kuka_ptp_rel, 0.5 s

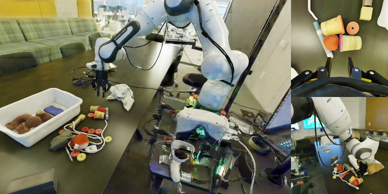R joints -37 46 32 -104 -14 138 -97, 615 -36 119, -8 24 -97, 99 12 -5, 33. Camera 181 650 622, 17 -84 -52, -95 -28 14

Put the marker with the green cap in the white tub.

PTP_REL {A1 -2.16, A2 1.62, A3 0.39, A4 -0.64, A5 -4.15, A6 -1.92, A7 -12.49}
GRIP(33.9)
